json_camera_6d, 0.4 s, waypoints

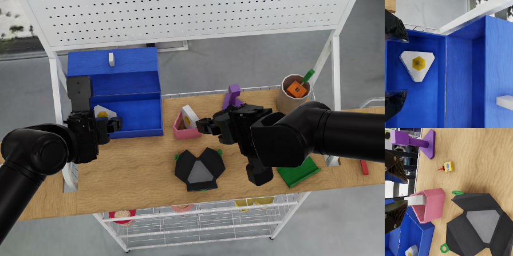R 43 -22 998, -36 -12 93, -88 37 -29, 30. L -237 -19 1053, -6 -18 98, 100 -8 4, 71. Camera 1100, 0 -43 -90
{"right": {"position": [0.043, -0.022, 0.998], "rotation": [0.308, 0.920, 0.243, -0.881, 0.372, -0.292], "gripper": 0.030}, "left": {"position": [-0.237, -0.019, 1.053], "rotation": [-0.070, -0.981, -0.182, 0.996, -0.079, 0.043], "gripper": 0.071}}

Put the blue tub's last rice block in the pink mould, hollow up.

{"right": {"position": [0.028, -0.016, 1.008], "rotation": [0.385, 0.898, 0.213, -0.826, 0.438, -0.355], "gripper": 0.031}, "left": {"position": [-0.237, -0.019, 1.053], "rotation": [-0.069, -0.981, -0.181, 0.996, -0.078, 0.043], "gripper": 0.072}}
